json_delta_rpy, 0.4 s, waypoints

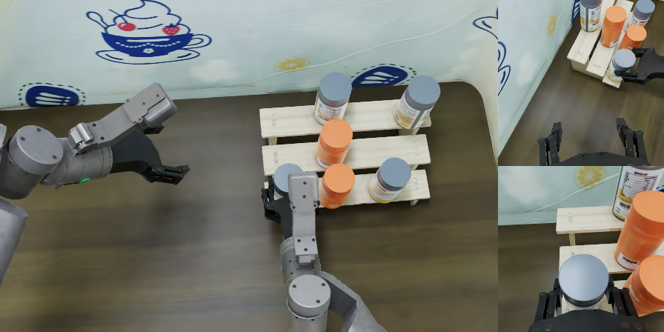R 467 -41 124, 87 0 -49, 0 -100 0, 51. L 489 143 271, 31 -59 -74, -89 -46 0, 72. Camera 134 50 1177, 33 -2 -94, -7 -100 0

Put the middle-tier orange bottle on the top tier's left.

{"right": {"position": {"x": -2.4, "y": 2.0, "z": -2.4}, "rotation": {"roll": -0.1, "pitch": 0.5, "yaw": 0.2}, "grip": 0.92}, "left": {"position": {"x": 0.0, "y": 0.0, "z": -0.1}, "rotation": {"roll": 0.0, "pitch": 0.0, "yaw": 0.1}, "grip": 1.00}}
